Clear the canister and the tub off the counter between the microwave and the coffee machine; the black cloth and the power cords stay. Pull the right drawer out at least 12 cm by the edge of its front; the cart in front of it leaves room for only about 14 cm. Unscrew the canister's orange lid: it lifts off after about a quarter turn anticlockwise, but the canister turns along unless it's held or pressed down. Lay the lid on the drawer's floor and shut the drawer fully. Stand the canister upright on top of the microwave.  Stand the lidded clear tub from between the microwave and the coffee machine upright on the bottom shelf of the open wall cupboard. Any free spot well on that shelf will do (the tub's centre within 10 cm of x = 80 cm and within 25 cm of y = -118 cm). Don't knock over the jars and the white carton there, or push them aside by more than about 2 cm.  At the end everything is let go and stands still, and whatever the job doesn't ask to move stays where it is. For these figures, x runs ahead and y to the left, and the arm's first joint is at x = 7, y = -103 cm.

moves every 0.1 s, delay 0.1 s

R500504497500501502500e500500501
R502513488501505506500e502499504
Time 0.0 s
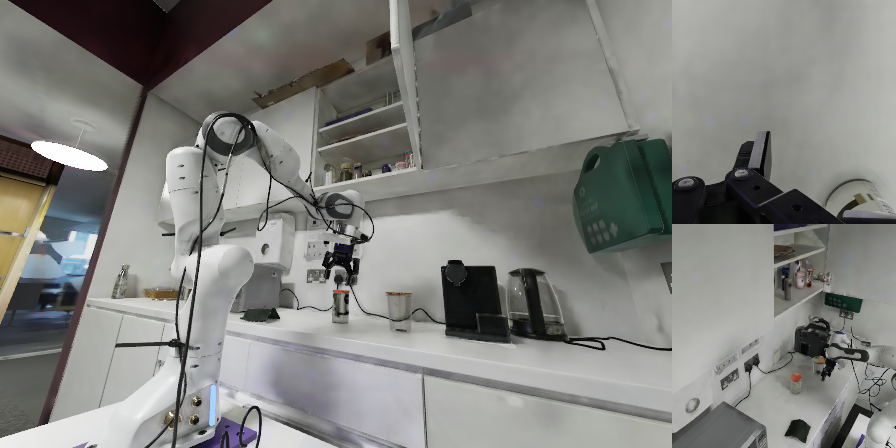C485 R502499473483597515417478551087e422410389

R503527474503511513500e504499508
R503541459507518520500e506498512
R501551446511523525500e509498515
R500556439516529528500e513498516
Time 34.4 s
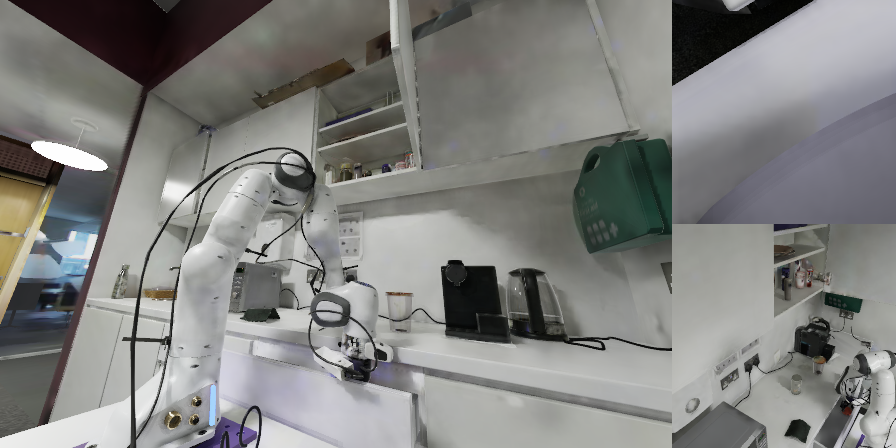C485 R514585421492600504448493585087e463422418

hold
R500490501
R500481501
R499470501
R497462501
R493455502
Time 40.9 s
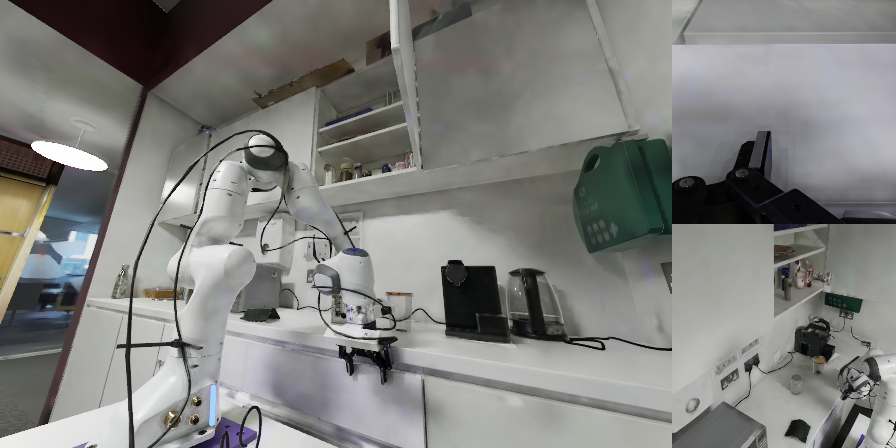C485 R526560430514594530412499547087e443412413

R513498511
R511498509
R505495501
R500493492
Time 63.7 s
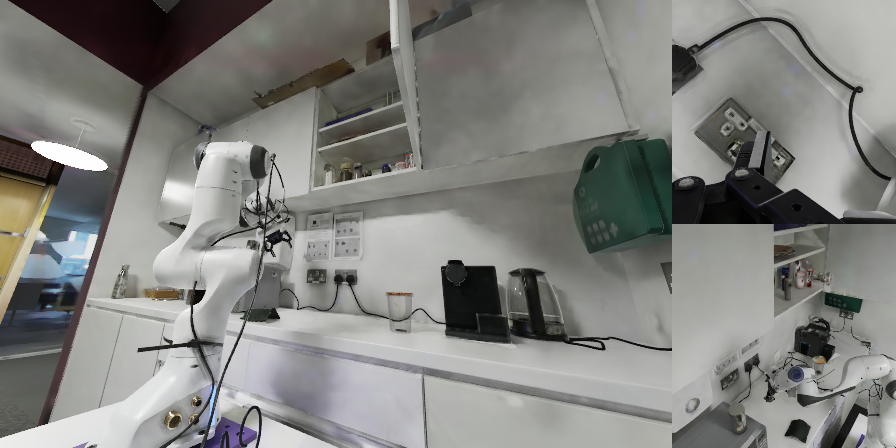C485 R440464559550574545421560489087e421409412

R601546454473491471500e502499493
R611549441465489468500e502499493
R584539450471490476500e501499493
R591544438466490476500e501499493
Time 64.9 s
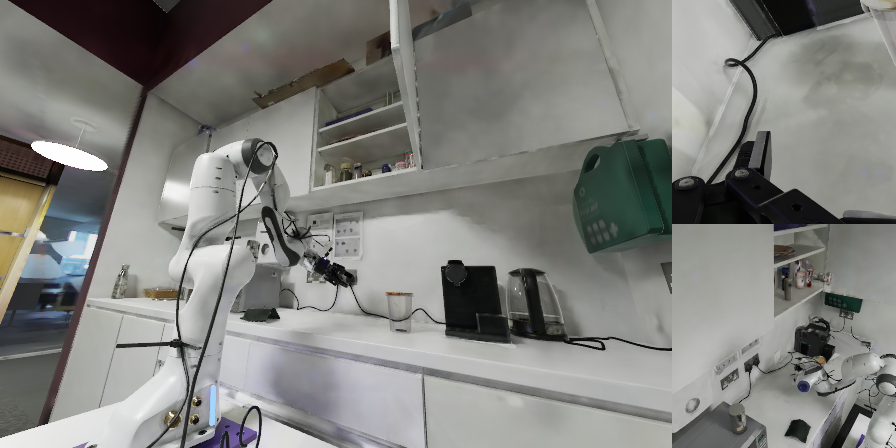C485 R525497503592539497482536408087e425409412

R528529429463493496500e498499493
R517523445470494498500e497499494
R507517461479495499500e496499494
R500511475486497501500e495499495
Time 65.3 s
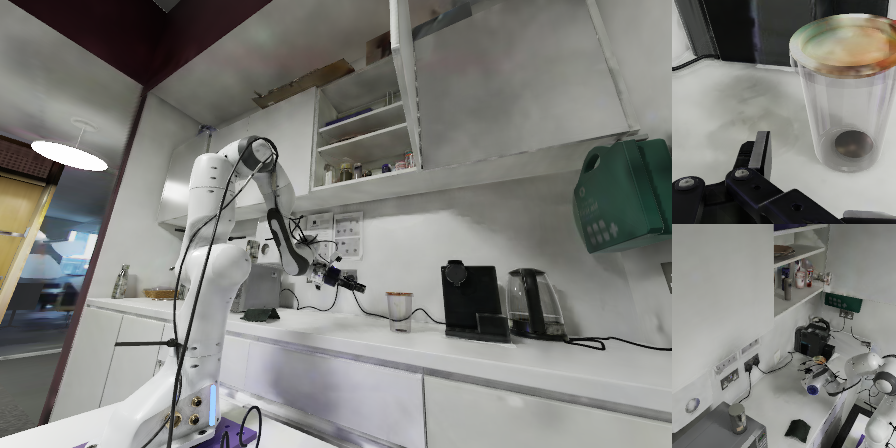C485 R534503486594532491489507401087e426409411

R495508484492498501500
R494505489494499502500
R494505490496499502500
R495505489496500502500
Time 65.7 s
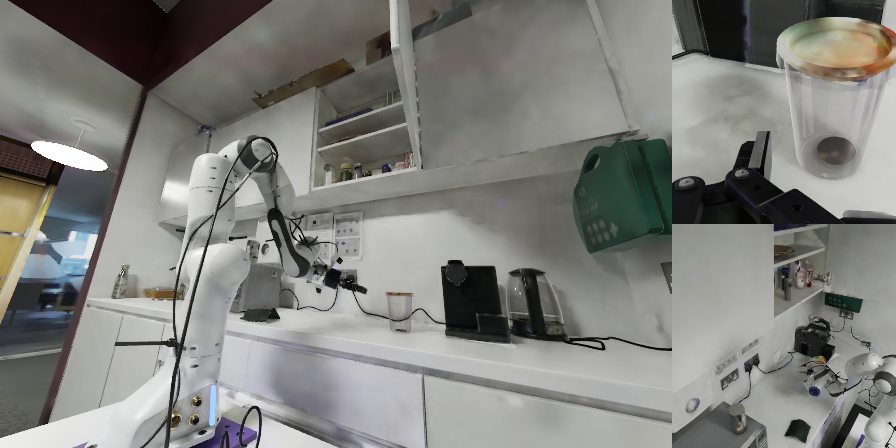C485 R535503485595531491490503401087e426409411

R495505488497500502500
R495505489497500502500
R495503492
R496501496
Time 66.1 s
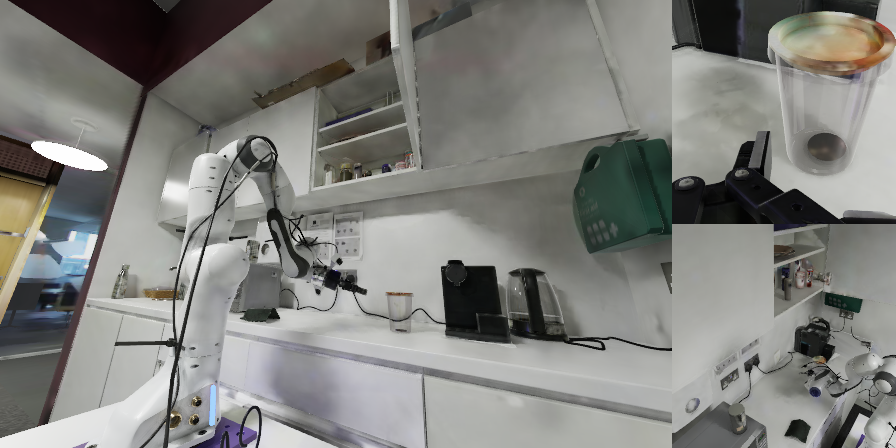C485 R534505483594531490490499401087e425409411

R497500499
hold
hold
R500502501
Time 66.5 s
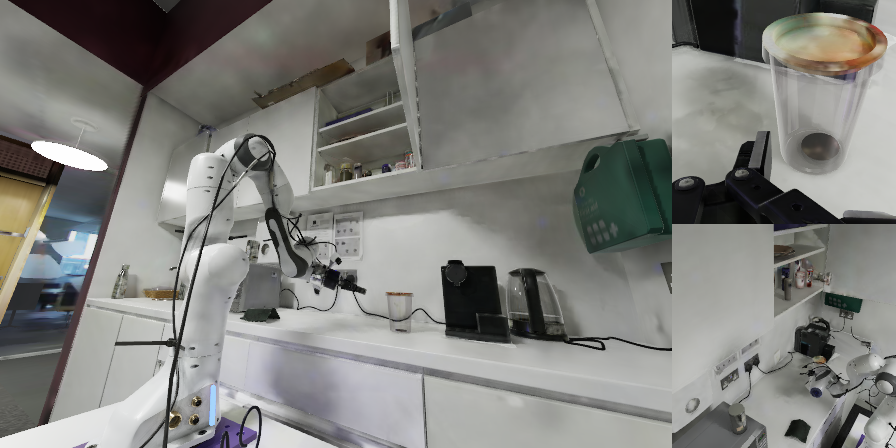C485 R533504482595531491490499400087e424409410

R500503501
R500502501
hold
hold
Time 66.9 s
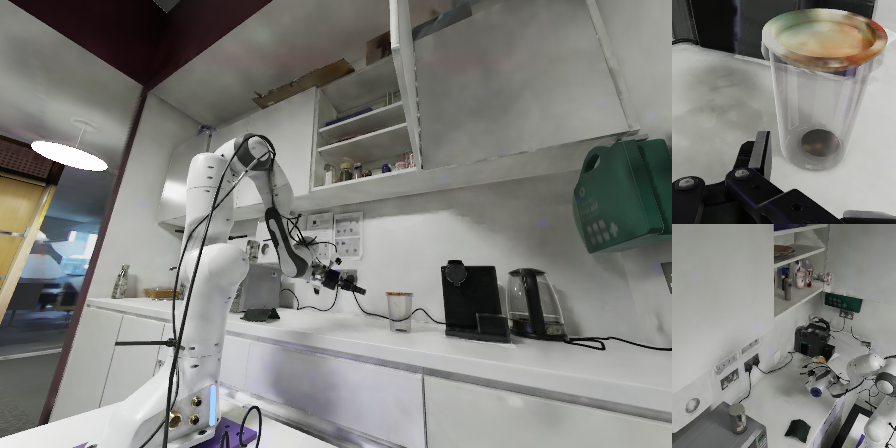C485 R533505482594532490490499400087e424409410

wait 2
R507511501
R513522501
R520535501
R525544503
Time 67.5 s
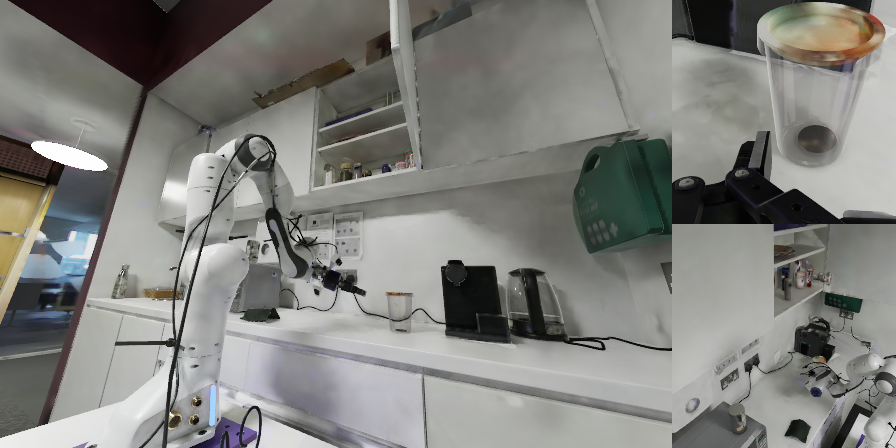C485 R534508481594533489489498401087e427410412

R525541506
R527543508
R529543509502499498500
R526537509503499498500
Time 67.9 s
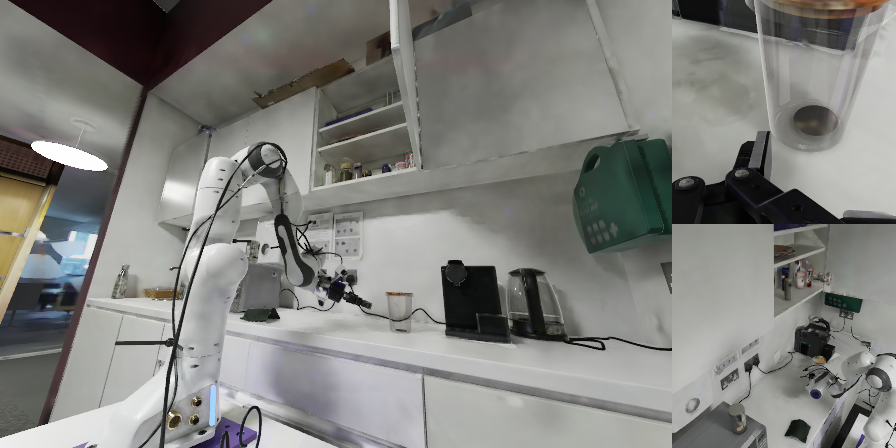C485 R539519480593534489489497401087e434412419

R528531508503499497500
R531526508502499497500
R534517507502498497500
R536512505502498497500
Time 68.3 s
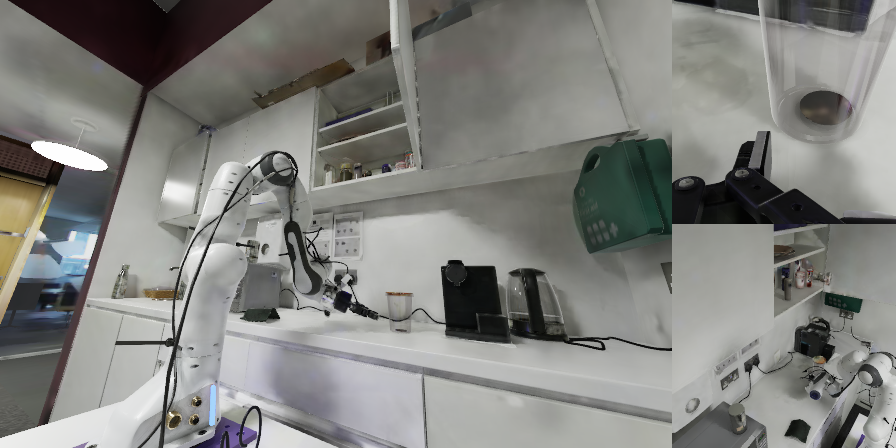C485 R546526480593534488489497401087e441414424

R534509505502498498500
R531507505503498498500
R525507506502498498500
R521507507502498498500
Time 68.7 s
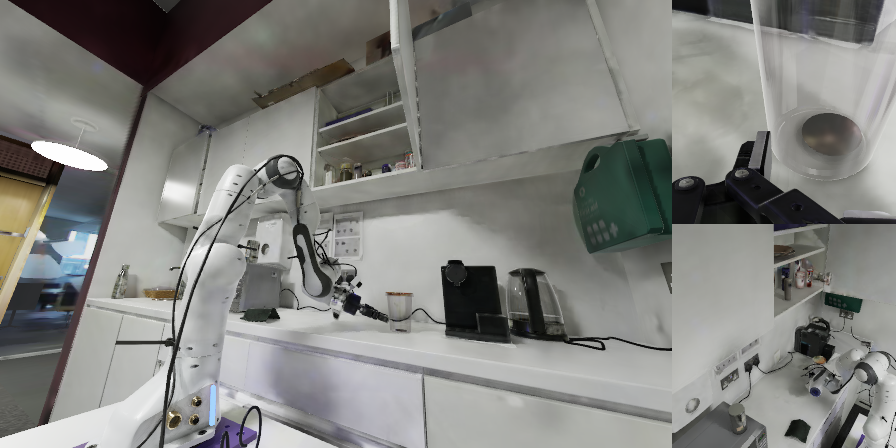C485 R554527479593534488488498401087e445416426

R518507507502498498500
R517507507502497498500
R517506506502497498500
R517506506502498498500
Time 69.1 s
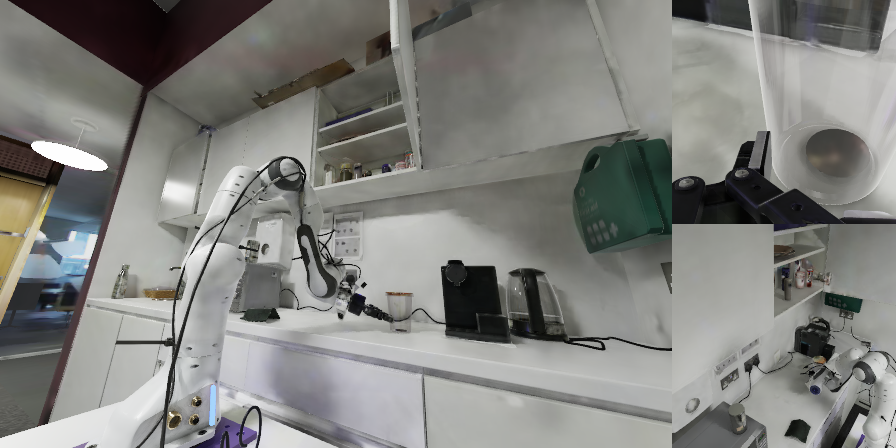C485 R558527479593534488488498401087e447417427

R517506505502498498500
R516507506502498498500
R516507506501497498500
R516507506501497498500
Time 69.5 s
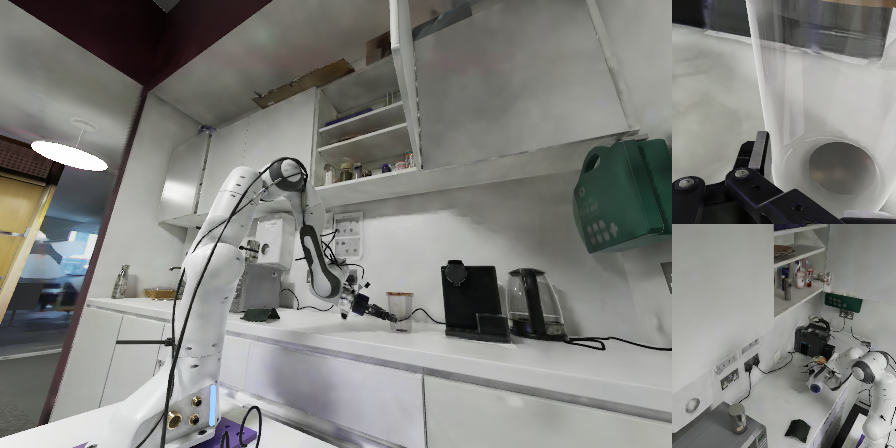C485 R561527479593534488488498401087e449418428

R514507506501498498500
R514507505501498499500
R514507505501498499500
R512506505501497499500
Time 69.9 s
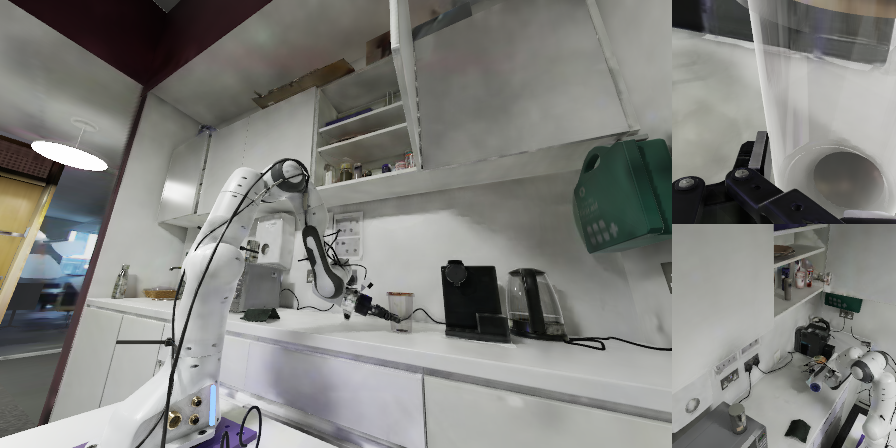C485 R564527479593534488488499401087e450418428

R510506505501497498500
R508506506501497498500
R506506506501498498500
R506506506501498498500
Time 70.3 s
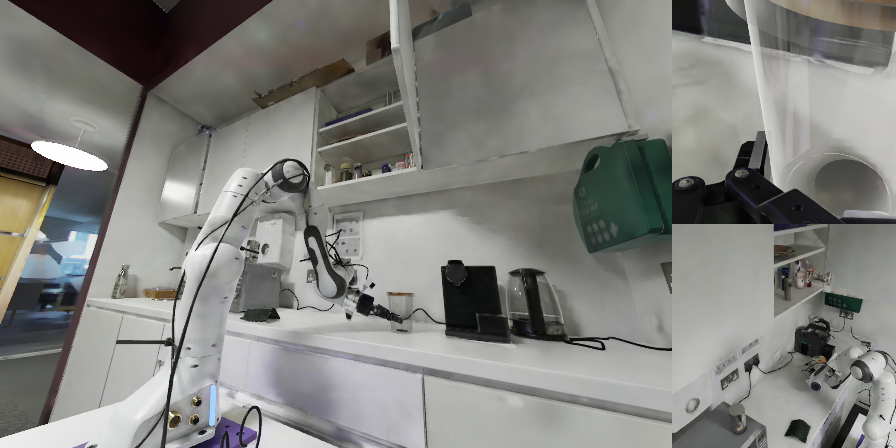C485 R565527479593534488488499401087e451419428

R505506506501498498500
R505506505
R503505504
R502502503
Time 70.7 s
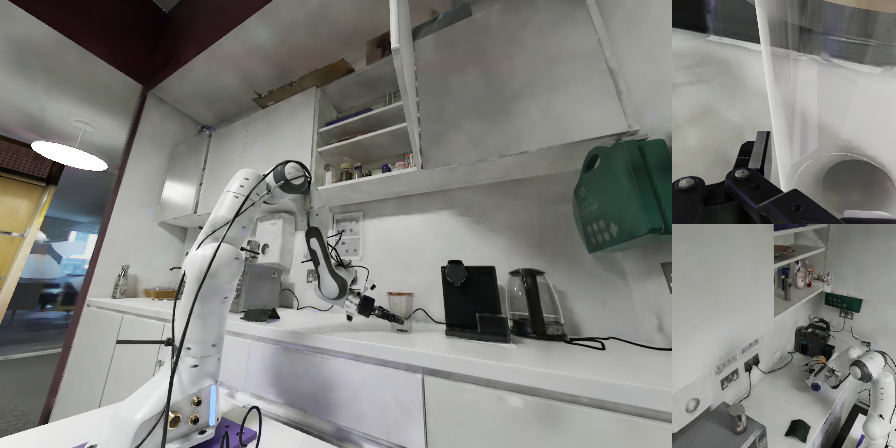C485 R566529480594533490490499401087e452420429

R500499502
R499497501
R498497500
R498497500
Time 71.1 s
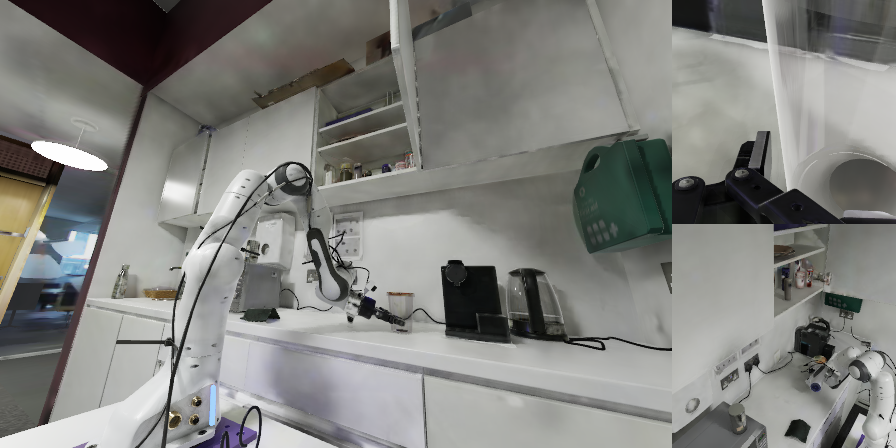C485 R567529480594533490490500401087e453420430

R498498499
R498498499
R499498499
R499498498
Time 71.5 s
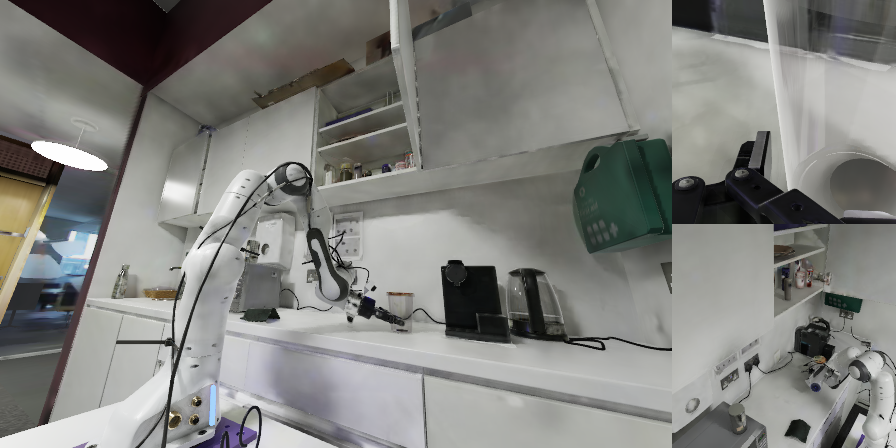C485 R567529481594533491490500400087e453420430

R499498498
R499498498500500500460
R499498498500500500460
R499498498500500500460
R499498499500500500460
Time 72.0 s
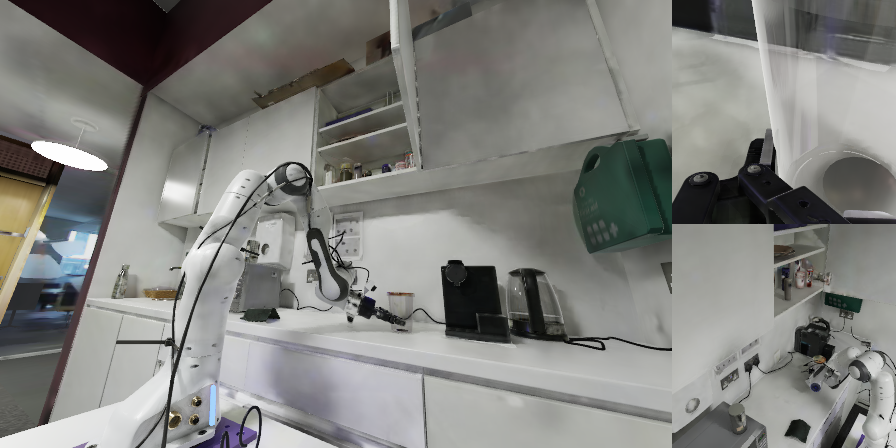C485 R567529480594533491490500400079e453420430

R499498499500500500460
R498498499500500500460
R498499499
R498499499
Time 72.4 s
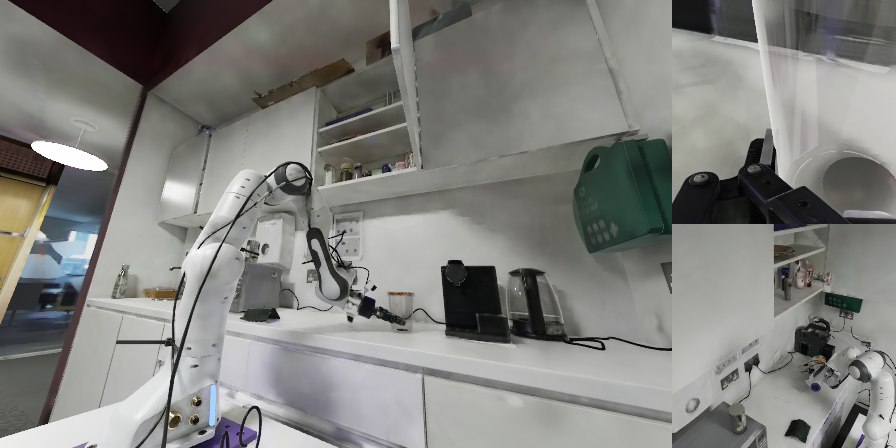C485 R567529480594533491490500400079e453420430

R499500499
hold
R500488500
R500475500
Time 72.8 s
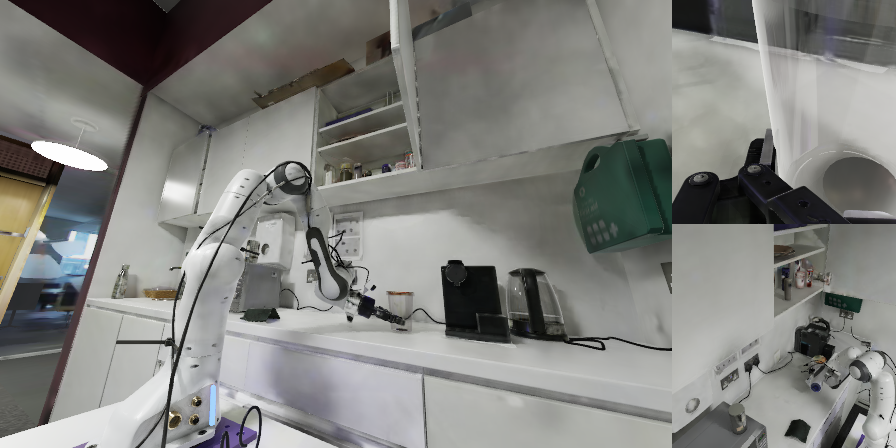C485 R566528480594532491490500401079e451419429

R498454501
R495439501499499501490
R488429503498498503490
R481426504499496503490
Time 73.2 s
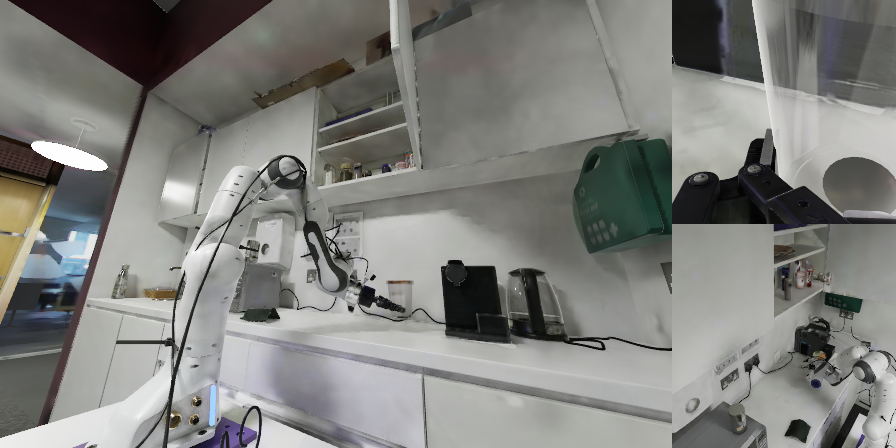C485 R567513482595530491491501400079e445415423

R475427506499494504490
R470430508499493504490
R467432510498493504490
R465433512498492503490
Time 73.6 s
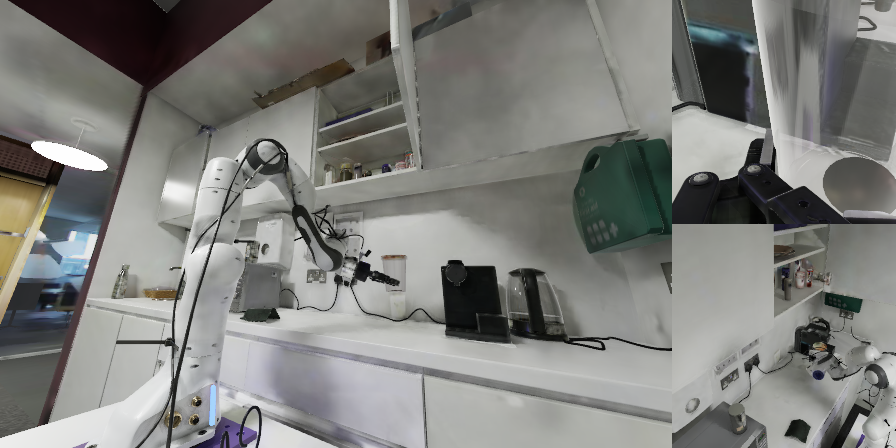C485 R561489484595530497496501400079e432410412

R465433514498492503490
R466433515498491503490
R467433515498491503490
R468433515499491503490
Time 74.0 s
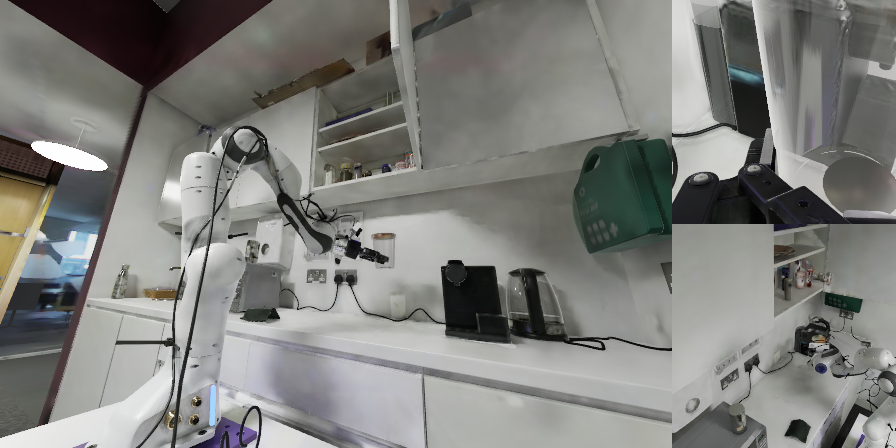C485 R551468488595530503503501400079e420409402

R468433516499491503490
R469432518499490503490
R470430520498490502490
R472428521499490502490
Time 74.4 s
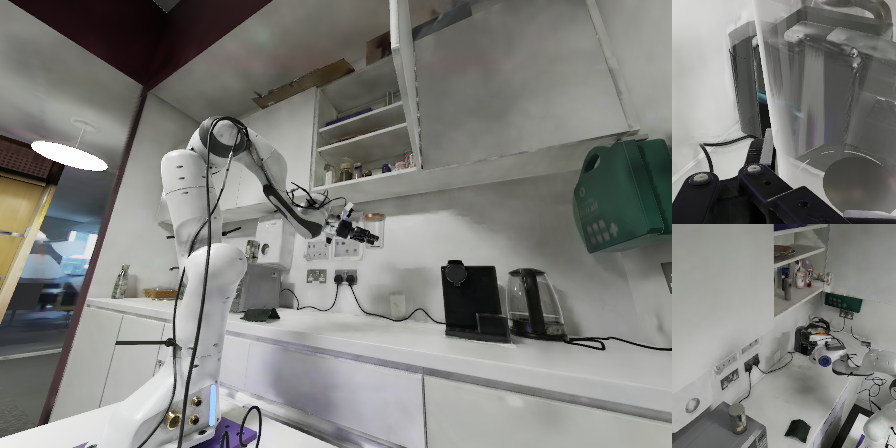C485 R541448491595531510510501401079e412410393

R474427522499489502490
R475427523499489502490
R477427522498489501490
R479426522498490501490
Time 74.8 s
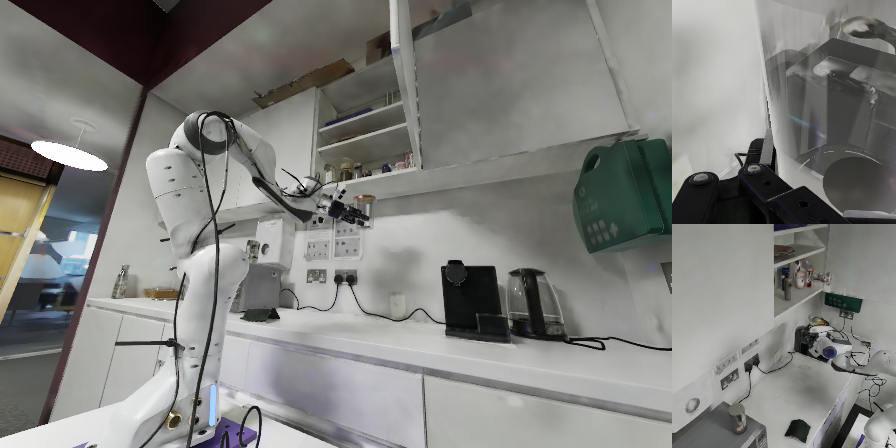C485 R532426495593531519520501402079e407412386

R480426521498490501490
R481426521498490502490
R482425521498490502490
R483424521498490502490
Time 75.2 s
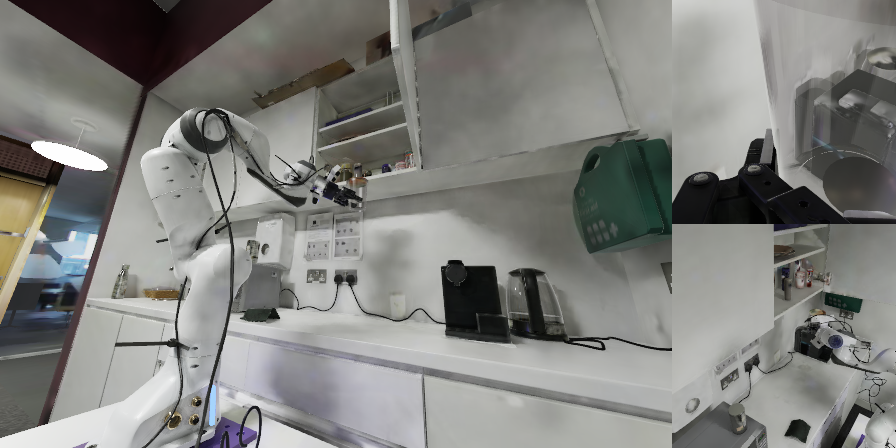C485 R524405498591531528529501404079e408413382

R484423522498490502490
R484423523497489501490
R486423526497488501490
R487423528497488501490
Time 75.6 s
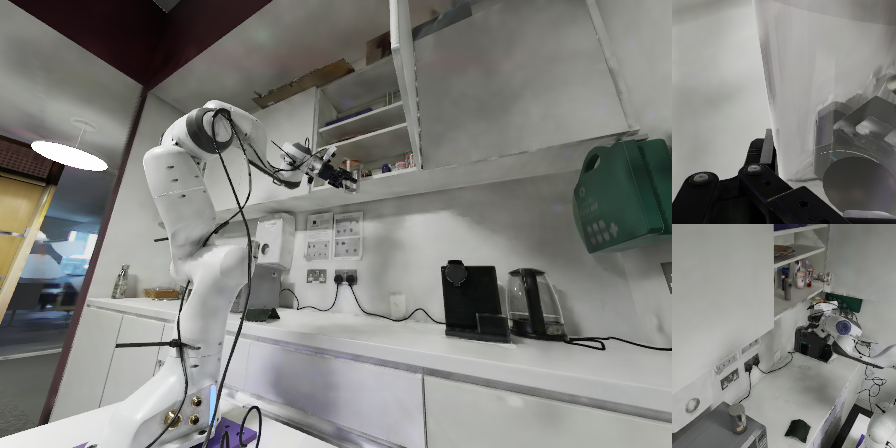C485 R517382500588530536537501407079e411412382

R489423529498488502490
R489423530498488501490
R491432530498489501490
R493442529497490501490
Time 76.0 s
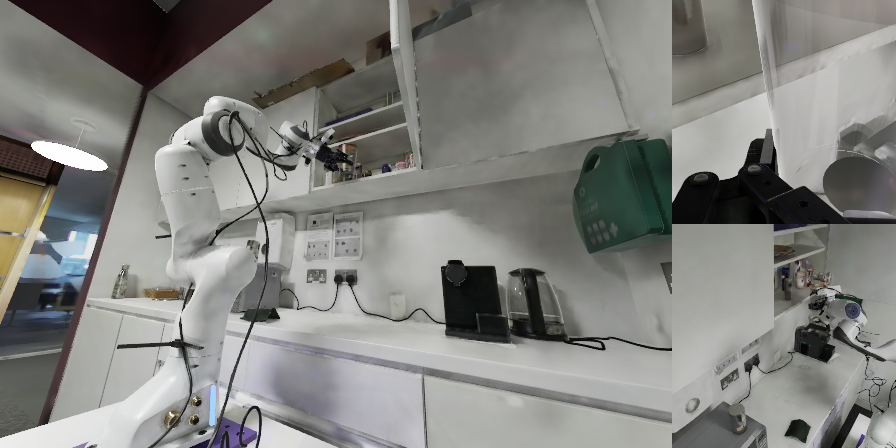C485 R512361502584531544546502411079e416411386

R498462527497493501490
R501477525498495500490
R503488522498496500490
R502494519498497500490
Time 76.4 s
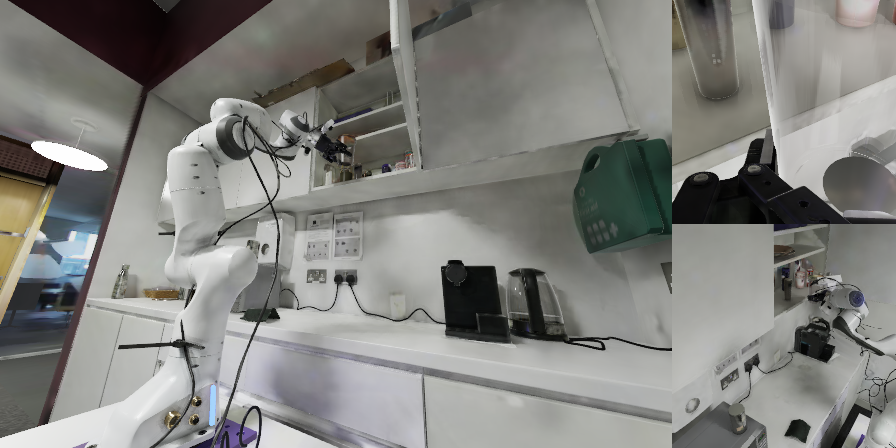C485 R511353505583531547549501413079e419410391

R501495517498497501490
R500495515498497501490
R500494513499497500490
R501494508
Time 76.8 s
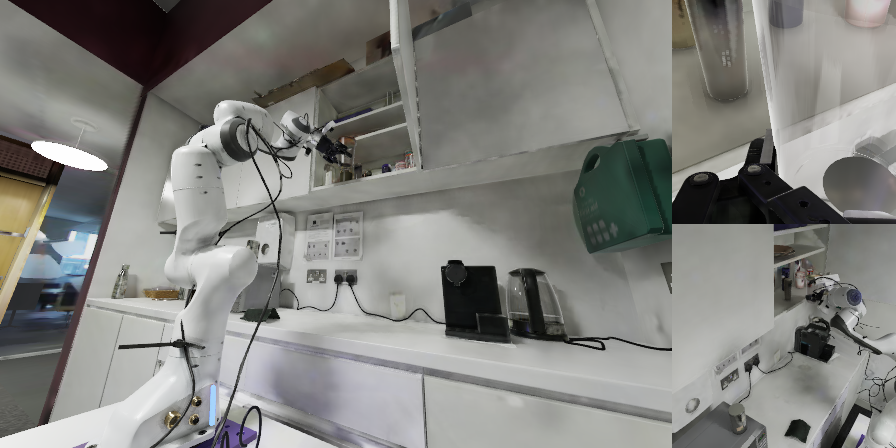C485 R511353508581533548551500414079e420409394

R501495503
R500497500
R499498499
hold
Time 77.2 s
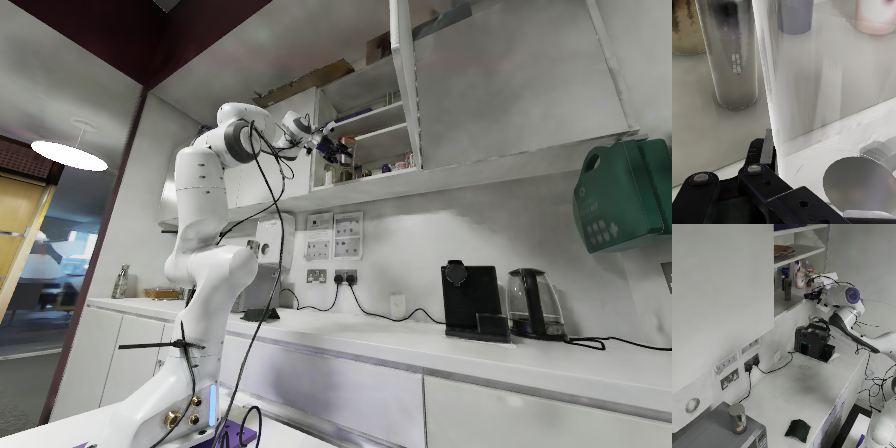C485 R512351509581532549551500414079e421409396

hold
R500502499
R500502499
R500502499
R499502499
R499502499
R499502499
R499502499
R510502500
R521502502500502500490
R535501504
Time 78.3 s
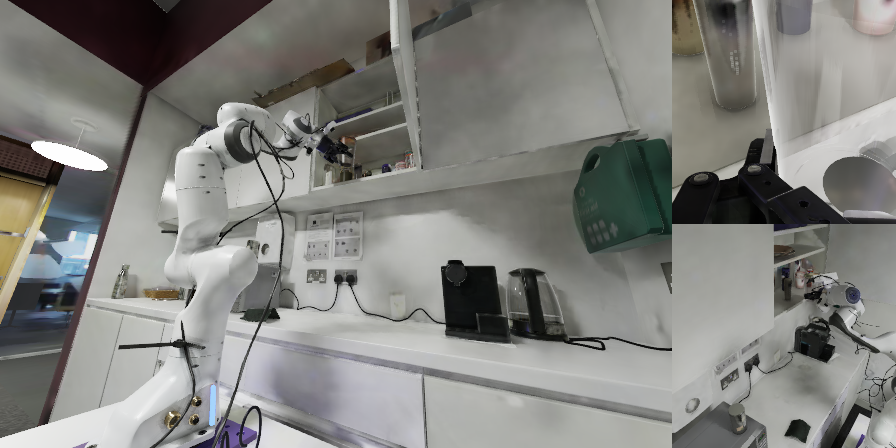C485 R513352509581533548551500414079e422409396

R545500508500503499490
R547496512500503499490
R549493514501503498490
R549490516501503497490
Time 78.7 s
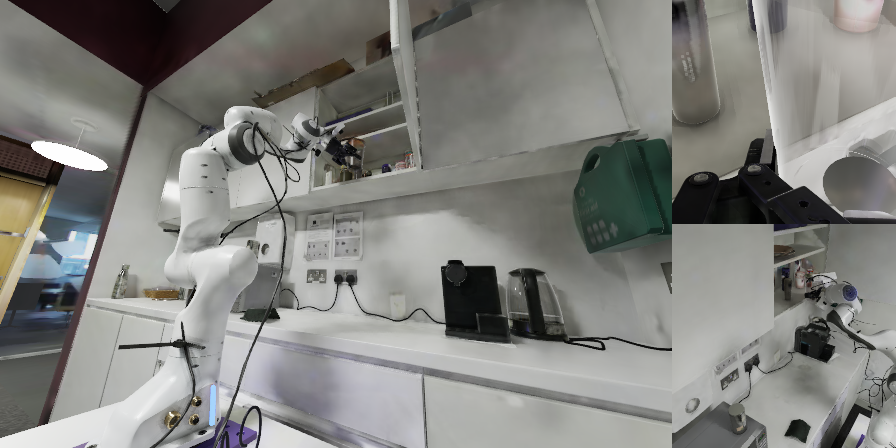C485 R525355509582535545548500412079e425409401

R550489516501503497490
R551490519501503497490
R552490521501502497490
R551490523501502496490
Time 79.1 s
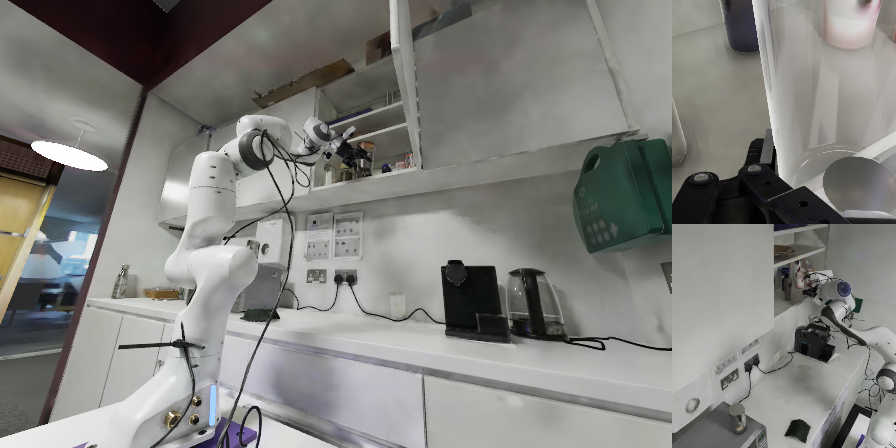C485 R538356513583536544546501411079e430410410

R550490524501502496490
R546490524500502496490
R541490522500501496490
R532490518500501496490
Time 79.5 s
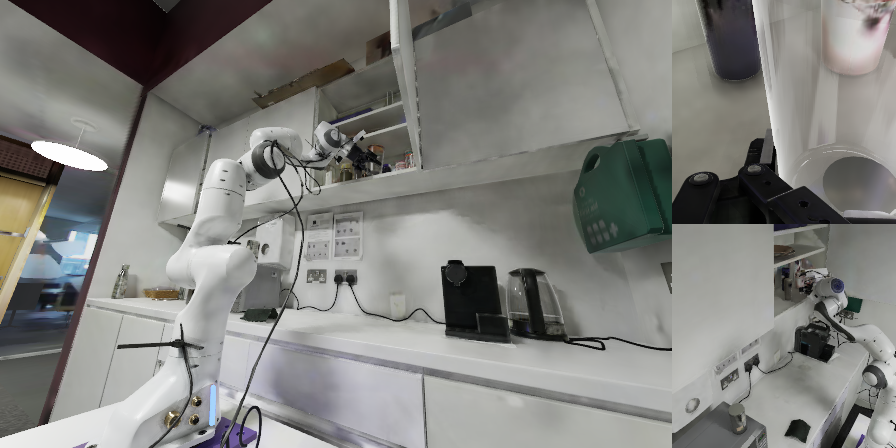C485 R550357518583536543546501411079e437413421

R527493514500501496490
R523496510500502497490
R519497507500501497490
R515500504
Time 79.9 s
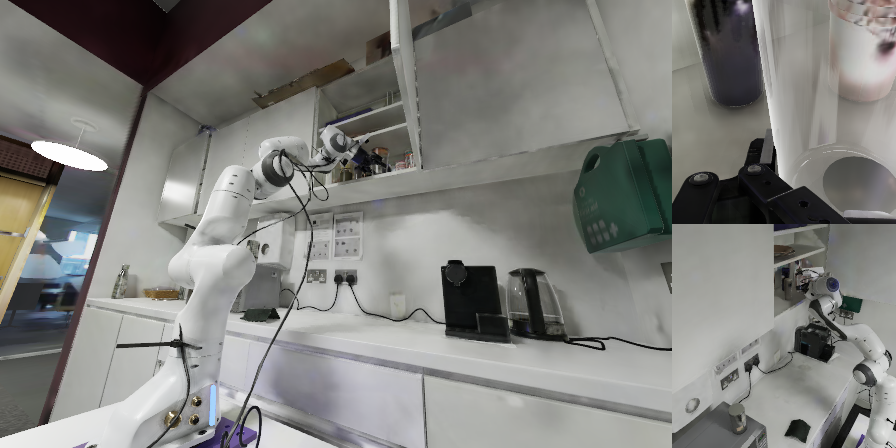C485 R556357522583534543546500411079e442416428

R512502502
R510502501
R509504501
R509507500
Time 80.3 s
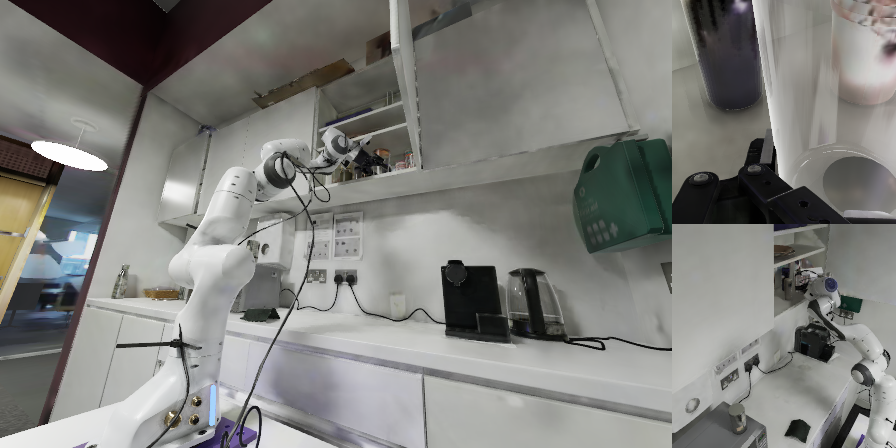C485 R557358523584534543546500411079e443416429

R508509499
R506507497
R504504496
R503501494
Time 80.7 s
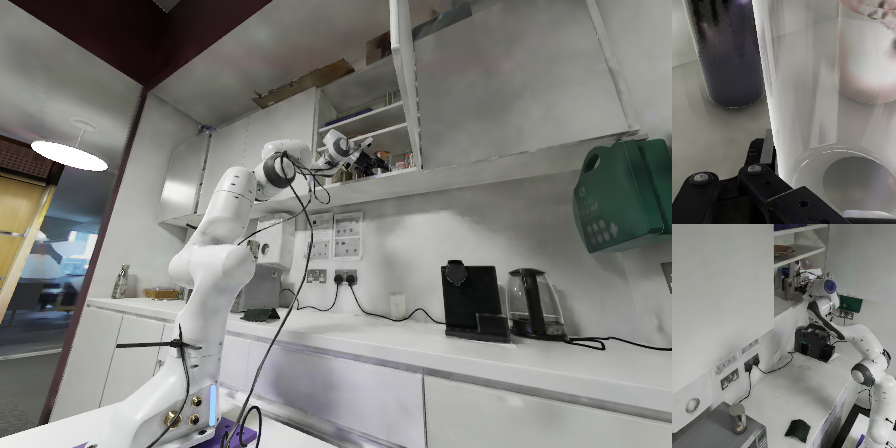C485 R558360524583534544547500412079e443416428

R503501495
R503501496
R503501496
R502501497
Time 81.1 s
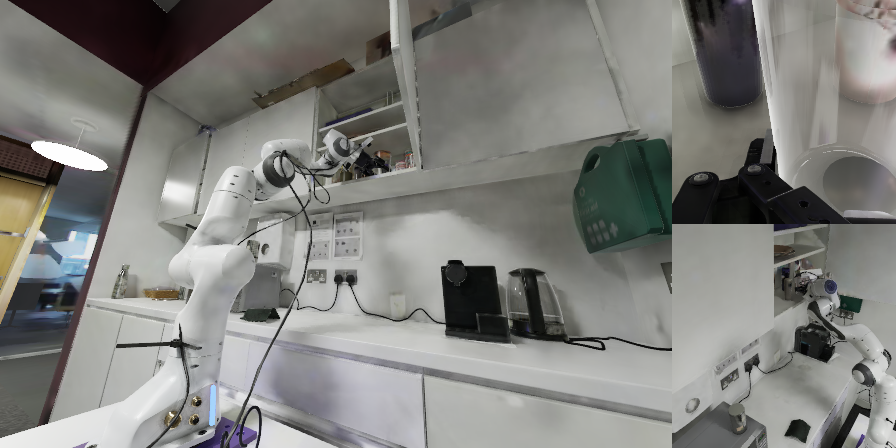C485 R558360523584533544546499411079e443416428

R501501497
R500502499
hold
hold
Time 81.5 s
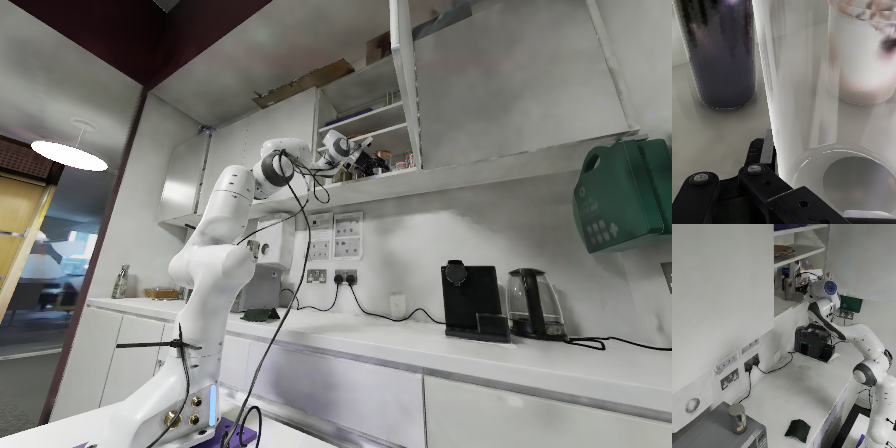C485 R558360523584532543545499411079e442415427

hold
hold
hold
hold
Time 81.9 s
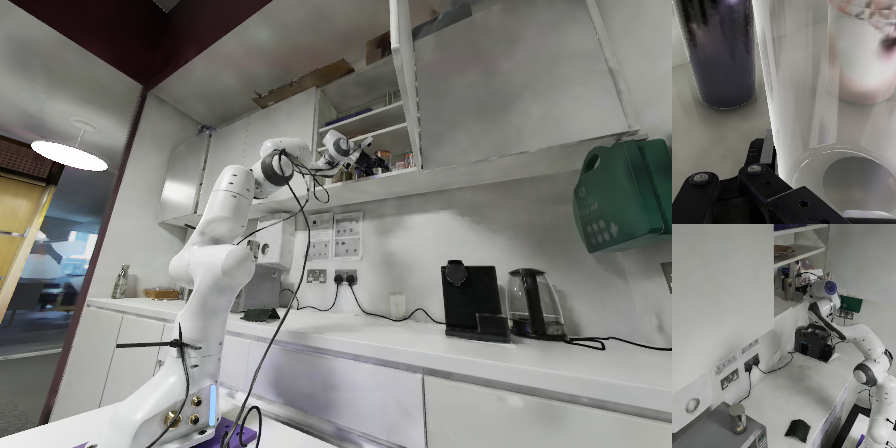C485 R558360523584532543546500411079e442415427

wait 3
R501501500500501501514
R501501500500501501509
R501501500500501501509
hold
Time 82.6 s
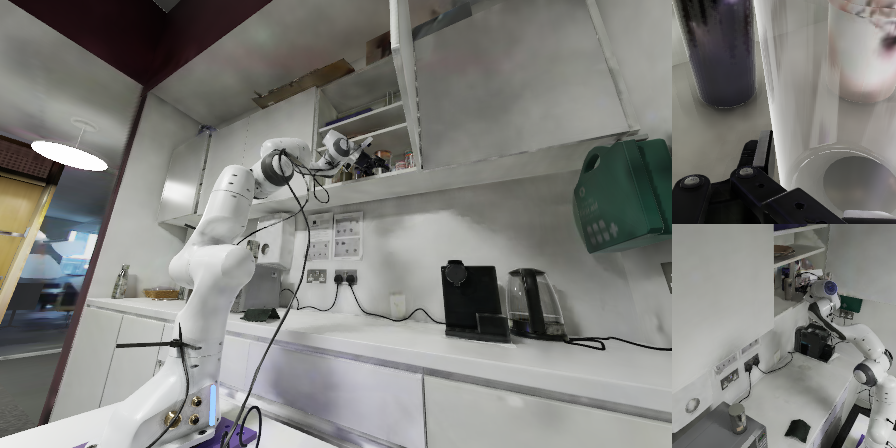C485 R559361523584533543545500411087e442415427

R500498499
R500496499
R500496499
R500495499
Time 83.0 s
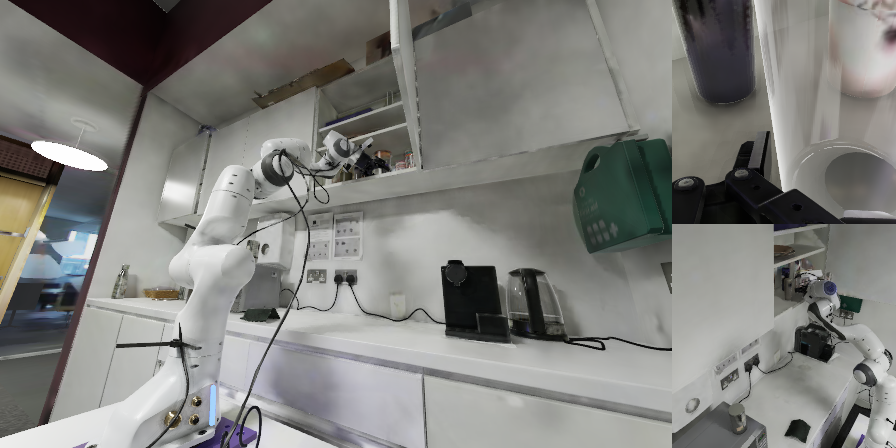C485 R559361523584533542545500411087e442415427

R500496500
R500497501
R501499501
R495499498
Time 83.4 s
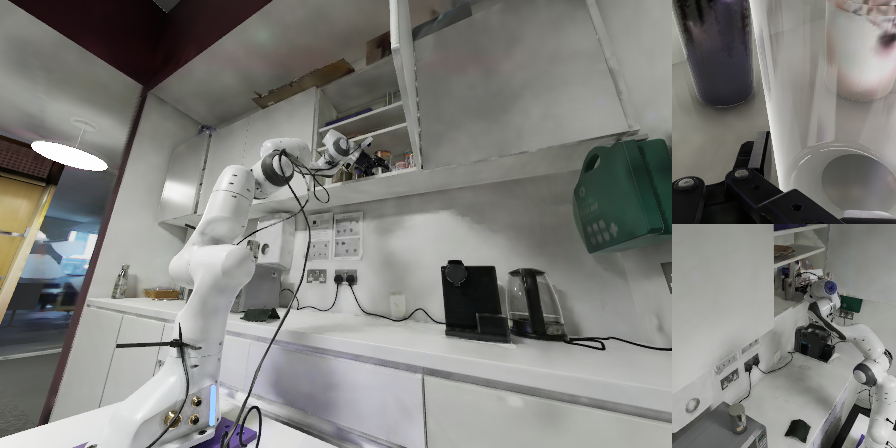C485 R558360522584533542545500411087e442415427

R488499494
R481499491
R474500488
R469503486
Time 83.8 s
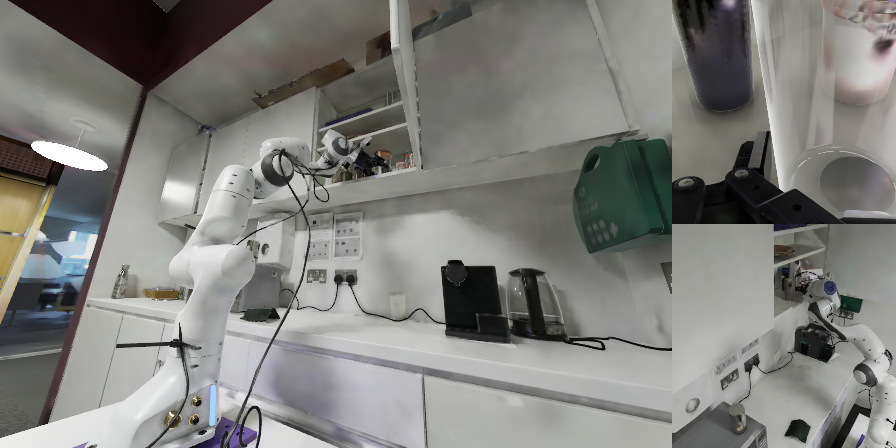C485 R557358521586531541543500410087e441414425

R467505484
R462506482499497502500
R458507480499497502500
R455507478499497502500
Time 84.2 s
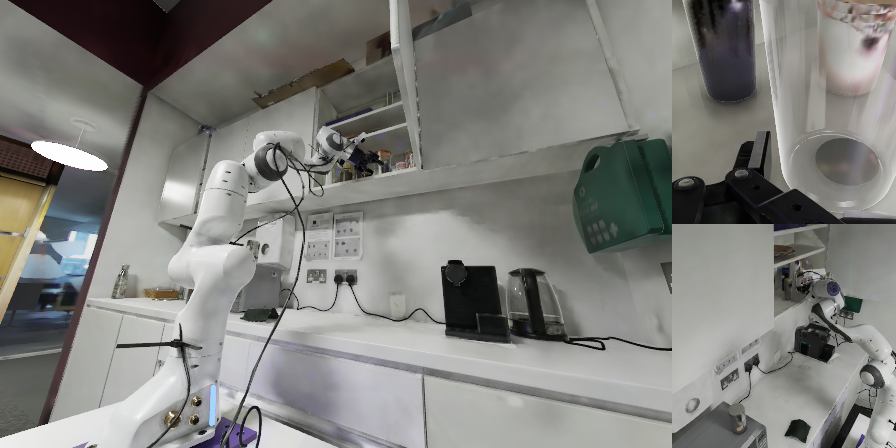C485 R549355518586530541543500410087e436412419

R456508479499498502500
R460509480499498503500
R466510483499498503500
R473511487499498502500
